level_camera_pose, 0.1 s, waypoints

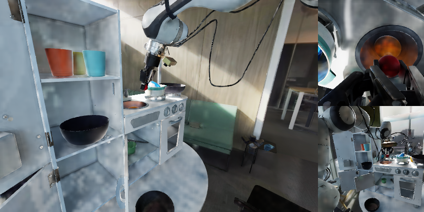R -71 100 704, -28 95 12, -33 2 -94, 33. Camera 643, 1 27 96, 100 -4 0
R482525426472595512467502406033

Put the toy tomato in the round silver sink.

R478534425472595513466503406000
